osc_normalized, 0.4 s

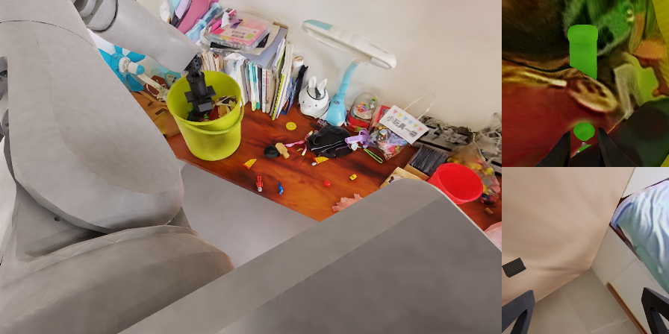R 601 -285 -113, 80 -6 -60, 2 -99 13, 89. L 218 742 155, -3 -22 -97, -99 13 1, 22. Base. Head 63 59. Camera 77 82 857, 23 46 -86, 89 -46 -1

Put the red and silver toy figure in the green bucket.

[0.000, 0.000, 0.000, 0.000, 0.000, 0.000, -0.98, 0.014, 0.010, 0.003, 0.004, -0.002, 0.002, 0.21, 0.000, 0.000, 0.000, 0.000, 0.000]
